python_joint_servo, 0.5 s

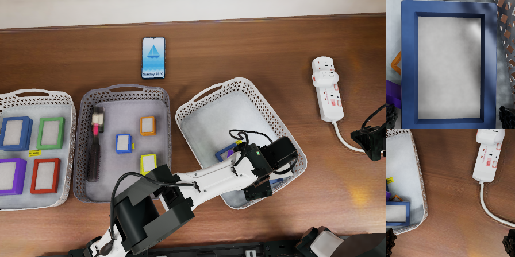R joints -48 77 80 -79 -33 -55, 241 -373 261, 53 23 -82, 24 -96 -11, 88. L joints -64 120 84 -41 -3 18, 206 -140 41, 14 -18 -97, -98 -17 -11, 83. Camera 16 28 905, 36 -1 -93, -4 -100 -1
right.servo_j([-0.836, 1.348, 1.396, -1.386, -0.577, -0.967])
right.gripper.move(0.088)
left.servo_j([-1.114, 2.102, 1.474, -0.722, -0.044, 0.311])
left.gripper.move(0.083)

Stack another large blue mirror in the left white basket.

left.servo_j([-1.112, 2.107, 1.474, -0.726, -0.040, 0.313])
left.gripper.move(0.059)
